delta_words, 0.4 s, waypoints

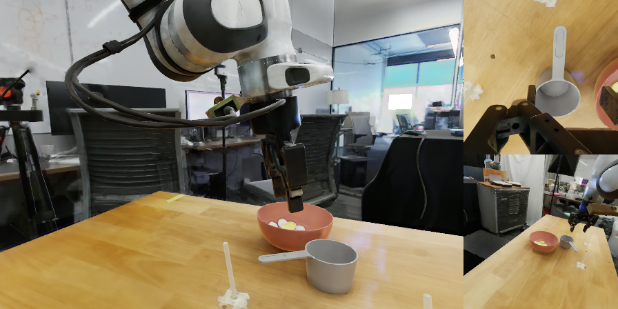R 89 138 407, 17 99 1, -13 1 99, 70. Camera 291, 0 15 99, 100 1 0

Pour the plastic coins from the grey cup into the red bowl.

done
